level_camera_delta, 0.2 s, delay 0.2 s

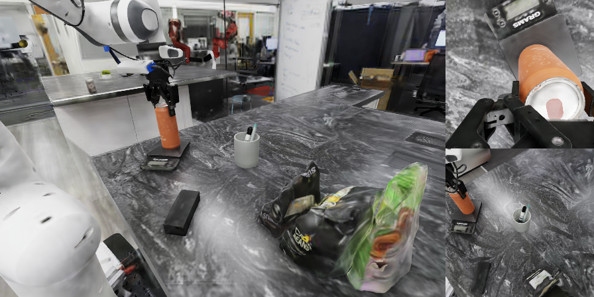R -206 226 728, 3 100 -1, -82 3 57, 66. Camera 385, -2 45 89, 100 4 0

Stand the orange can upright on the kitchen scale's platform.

R493502505500501504460
